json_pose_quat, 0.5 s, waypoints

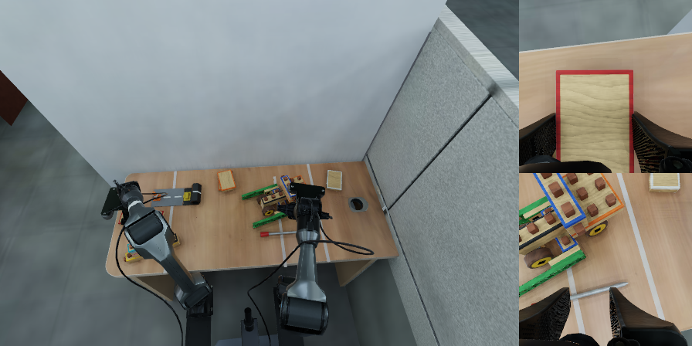R 231 -200 168, 39 -7 -92, -22 -98 -2, 37. L 297 432 49, 4 30 -95, 100 -6 2, 63. Camera -173 -37 1026, 56 -3 -83, -4 -100 0
{"right": {"position": [0.231, -0.200, 0.168], "rotation": [0.013, 0.974, -0.108, 0.201], "gripper": 0.037}, "left": {"position": [0.297, 0.432, 0.049], "rotation": [0.099, -0.720, -0.677, -0.118], "gripper": 0.063}}

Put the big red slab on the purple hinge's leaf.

{"right": {"rotation": [0.012, 0.974, -0.109, 0.201], "gripper": 0.038}, "left": {"position": [0.292, 0.428, 0.032], "rotation": [0.107, -0.719, -0.679, -0.103], "gripper": 0.023}}
